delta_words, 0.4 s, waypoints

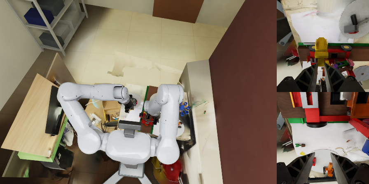R 190 1249 422, 32 95 -5, 22 -2 97, 29. L -14 1151 480, 34 94 -6, 18 0 98, 11. Camera 1355, 2 88 48, 100 -2 0

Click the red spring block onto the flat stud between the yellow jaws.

R right 100 down 35 near 56 tipaway 2 cw 4 tipleft 3 open 1 L right 110 down 30 near 44 tipaway 0 close 11
